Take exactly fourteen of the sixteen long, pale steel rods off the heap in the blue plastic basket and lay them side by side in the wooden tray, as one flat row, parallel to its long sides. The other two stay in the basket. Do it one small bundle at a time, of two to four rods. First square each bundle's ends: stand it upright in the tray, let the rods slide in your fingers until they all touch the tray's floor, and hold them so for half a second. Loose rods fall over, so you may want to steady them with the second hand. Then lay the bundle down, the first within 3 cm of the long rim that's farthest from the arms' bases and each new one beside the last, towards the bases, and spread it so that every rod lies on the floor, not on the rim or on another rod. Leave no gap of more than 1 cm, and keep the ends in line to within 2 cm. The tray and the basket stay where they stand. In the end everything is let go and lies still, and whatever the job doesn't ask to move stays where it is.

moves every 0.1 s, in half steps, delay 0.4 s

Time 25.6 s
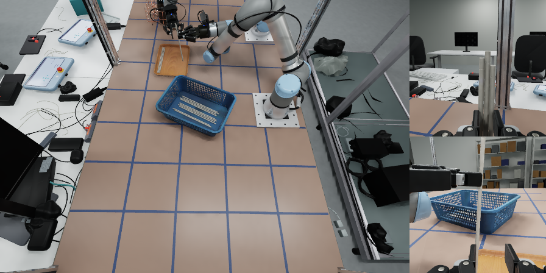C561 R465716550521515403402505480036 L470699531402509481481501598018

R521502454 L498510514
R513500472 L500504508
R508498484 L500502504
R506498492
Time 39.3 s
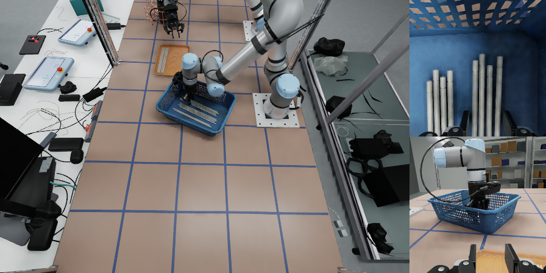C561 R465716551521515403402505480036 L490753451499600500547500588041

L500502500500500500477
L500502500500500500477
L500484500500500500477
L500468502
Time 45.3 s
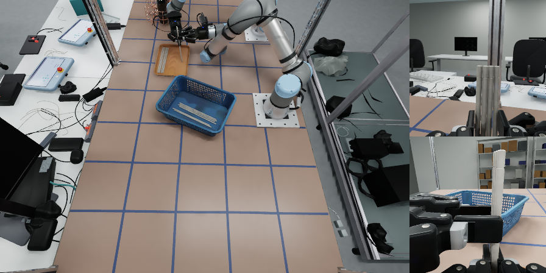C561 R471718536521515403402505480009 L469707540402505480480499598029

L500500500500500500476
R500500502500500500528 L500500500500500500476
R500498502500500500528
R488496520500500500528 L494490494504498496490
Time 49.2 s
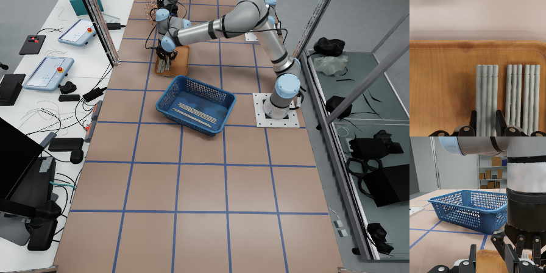C561 R465716551521515403402505480036 L451747526500600493400500504024

hold
L494504502
L488510502
L484516502
L484528500
L488530500
L490528500
L494522500500502500514
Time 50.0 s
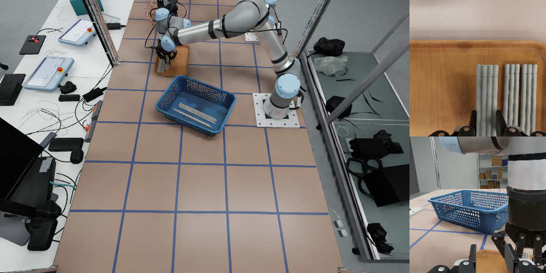C561 R465716551521515403402505480036 L450747526499600493400500504024

L496516500500502498505
L498512500500502498505
L498508500500500498505
L500508500
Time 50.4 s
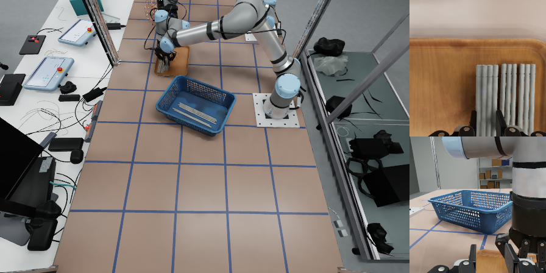C561 R465716551521515403402505480036 L449749526500600493400500504024

L502508498
L502506498
L502504500
hold
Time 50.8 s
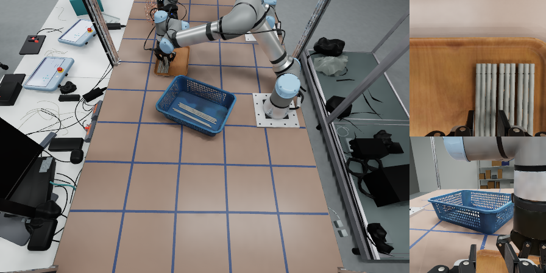C561 R465716551521515403402505480036 L448750526500600493400500505028

hold
hold
hold
hold
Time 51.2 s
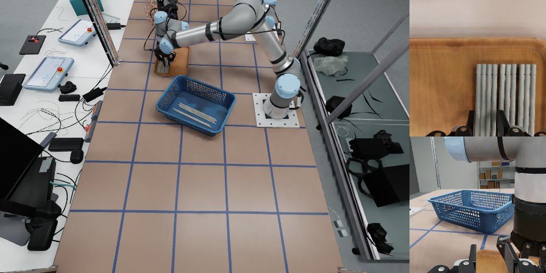C561 R465716551521515403402505480036 L448751526500600493400501505028

L500482498
L500466498
L508428480500504502500
L515390464
L530368427500530500510
L546362397500554498510
L555376379502580498510
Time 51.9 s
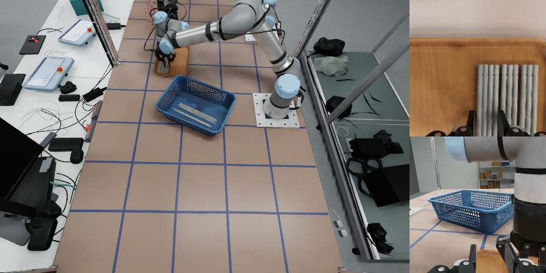C561 R465716551521515403402505480036 L449750526501600493400501504028

L559394371502598498510
L561416369502608496500
L561430367502614498500
L563446365502616496500
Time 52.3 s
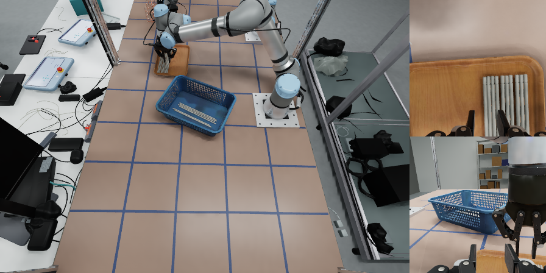C561 R465716551521515403402505480036 L452734517500600493402501519037

L563456363502618496500
L565466363504620496500
L565474361504620496500
L565484361504620498500
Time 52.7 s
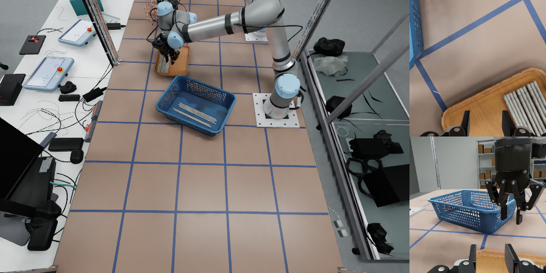C561 R465716551521515403402505480036 L459725503499600494416502555039

L565492361504620498500
L565500361504620498500
L565508361502620498500
L569524352502618498500
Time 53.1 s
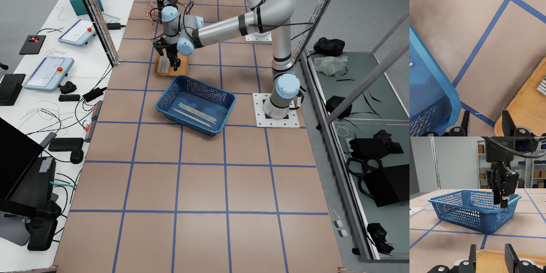C561 R465716551521515403402505480036 L468721484498600497458503591039

L573536344502616496500
L574564340502592498500
L574586340502570498500
L563604367502544500500
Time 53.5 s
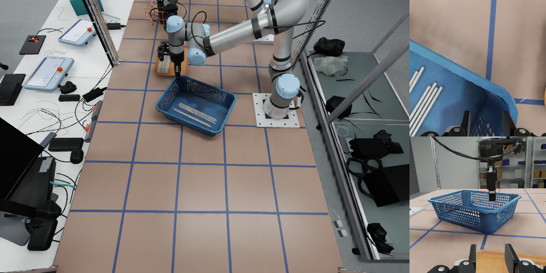C561 R465716551521515403402505480036 L474721469498600499501501600039

L552614393500524500500
L536602427500512500500
L525590453
L515568474
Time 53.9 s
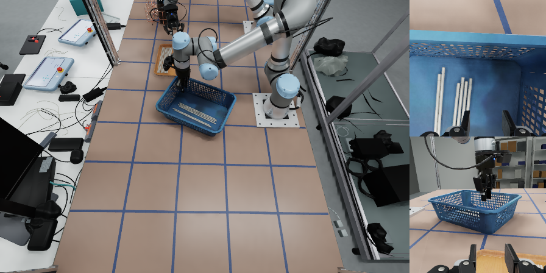C561 R465716551521515403402505480036 L483728450500600500540500591039

L510550486
L506532492
L502520496
L502510498
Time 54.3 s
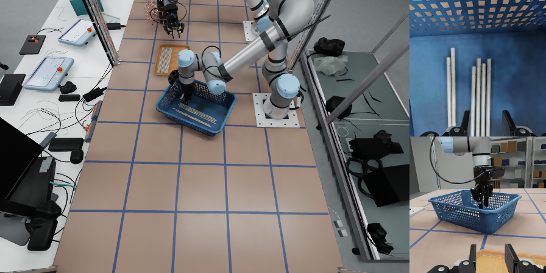C561 R465716551521515403402505480036 L487740440500600500547500588039

L500506498
hold
hold
hold
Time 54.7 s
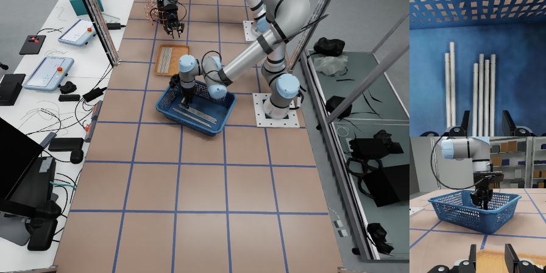C561 R465716551521515403402505480036 L488745438500600500547500588039

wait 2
L500512500
L500526498
L500538500
L500546500
L500542500
L500536500
L500524500
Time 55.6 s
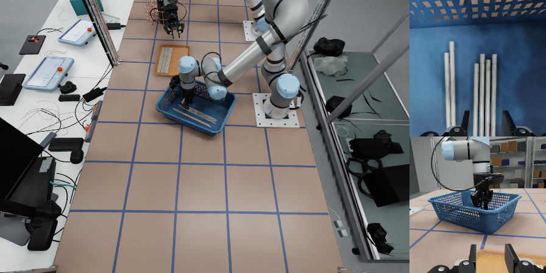C561 R465716551521515403402505480036 L488747438500600500548500588039

L500514500
L500508500
hold
hold
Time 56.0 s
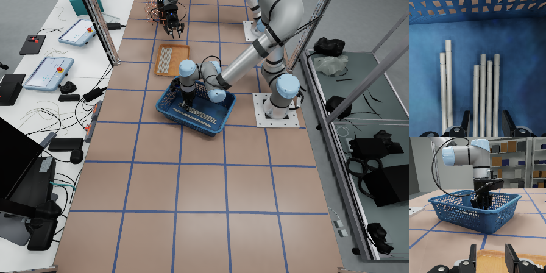C561 R465716551521515403402505480036 L488752438500600500548500588039

hold
hold
L500498500500500500462
L500498500500498500462
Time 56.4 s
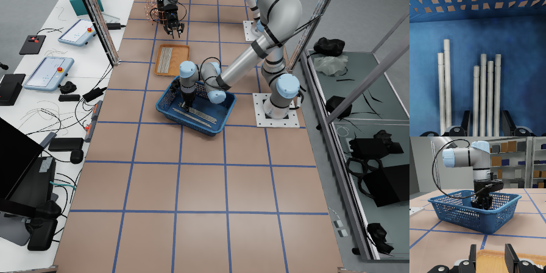C561 R465716551521515403402505480036 L488753438500600500548500588039

L500498500500498500462
hold
L502498502500500500476
L502498502500500500476
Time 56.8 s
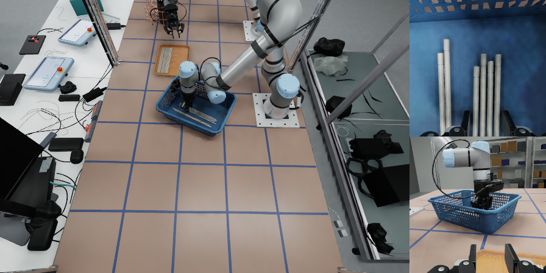C561 R465716551521515403402505480036 L488753438500600500548500588038

L502498502500500500476
hold
hold
hold
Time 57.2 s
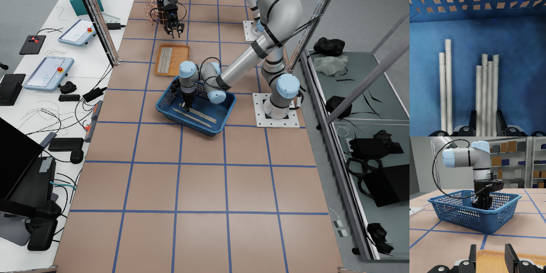C561 R465716551521515403402505480036 L488753438500600500547500588024

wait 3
L498482500
L498464500
L498418504
L496376510
L495334524500498504490
L491304540502498506490
L487290564505492524490
L484284586507486542490
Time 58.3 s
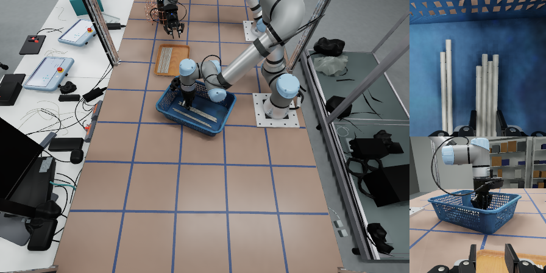C561 R465716551521515403402505480036 L488749438500600500547500588024

L479294617509476566490
L473306641512470584490
L470332669514466598490
L466352689516464606490
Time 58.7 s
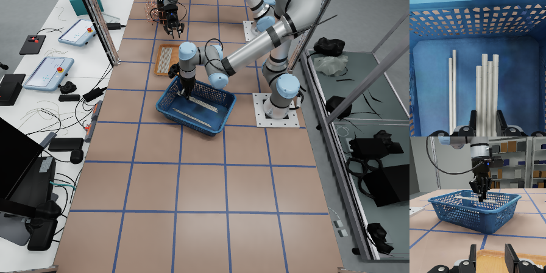C561 R465716551521515403402505480036 L487727443496600500546501589024

L465380707518462610490
L465402719520462612490
L465430729520462612490
L467454735520462612490
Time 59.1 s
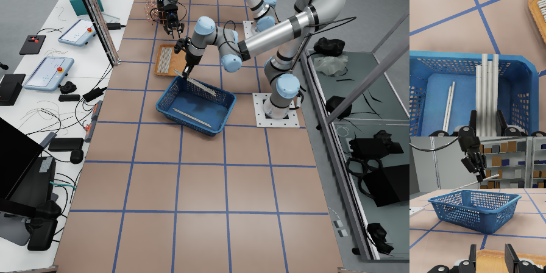C561 R465716551521515403402505480036 L483702461460592501531512594024

L469482739523460614490
L471504743523460616490
L473530741522462608490
L479554737520466598490
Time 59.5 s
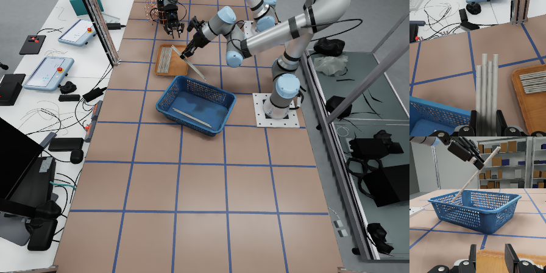C561 R465716551521515403402505480036 L478692483427569498512516598024

R506502486 L489578708518472576490
R511502472 L496592676513480552490
R523506441 L499588630509488530490
R532508419 L498578596504494516490
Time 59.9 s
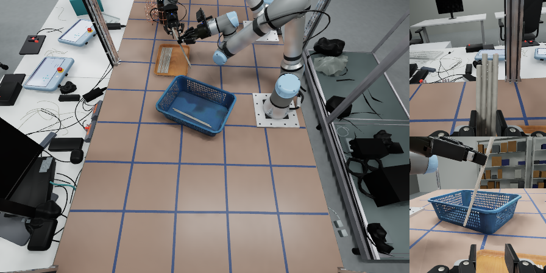C561 R465716551521515403402505480036 L472690511406531489492510599024

R534508417 L497558564502496508490
R532508421 L497544542
R525506439 L497528524
R519504456 L496518514
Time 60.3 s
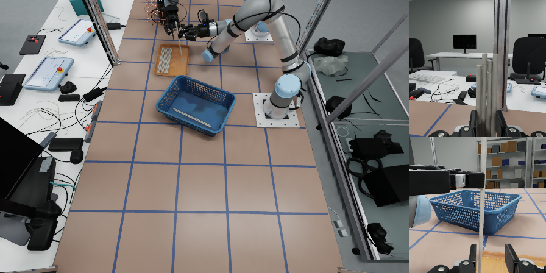C561 R467716547521515403402505480036 L470700535402506481481500598024

R511502472 L498512506
R508500482 L498508504
R504500490 L500506502
R502498494 L500504500
